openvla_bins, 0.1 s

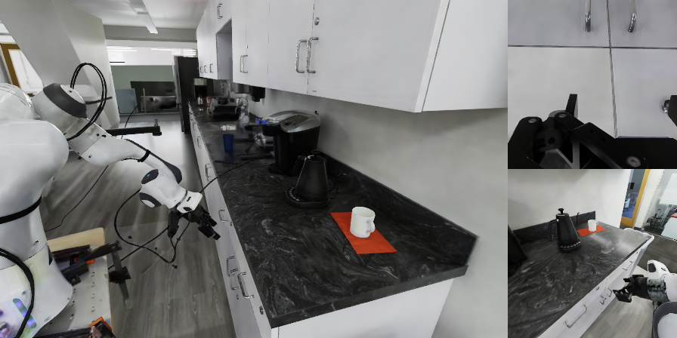R -148 250 988, 60 66 45, -28 -35 89, 87. Camera 724, 1 -93 -36

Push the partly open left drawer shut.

done
